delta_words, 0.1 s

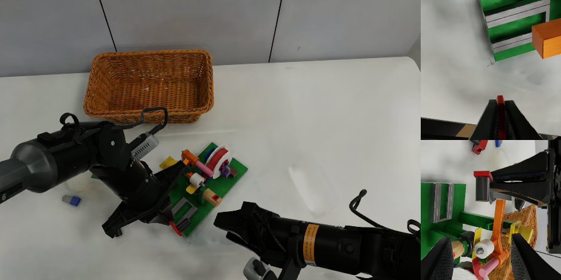R 29 535 159, -81 49 32, -45 -87 20, 39. L -80 581 194, 33 94 -13, 76 -18 63, 4. Camera 684, 0 85 52, 100 0 0

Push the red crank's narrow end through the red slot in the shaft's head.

R left 2 up 2 near 3 tipaway 2 ccw 1 tipleft 1 open 1 L right 24 up 13 away 1 tipnear 2 ccw 1 tipright 4 close 4
